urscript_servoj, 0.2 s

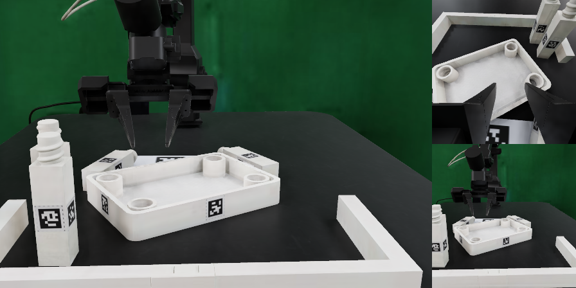R joints -15 91 44 2 -11 -11, 400 -75 72, 73 0 -69, 0 -100 0, 41. Camera 1009 -67 230, -96 13 -26, 13 99 1
servoj([-0.2640, 1.5912, 0.7760, 0.0410, -0.1878, -0.1841])
rq_move(135)

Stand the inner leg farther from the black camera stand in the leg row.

servoj([-0.1329, 1.4869, 0.8030, -0.2981, -0.1562, -0.2417])
rq_move(138)
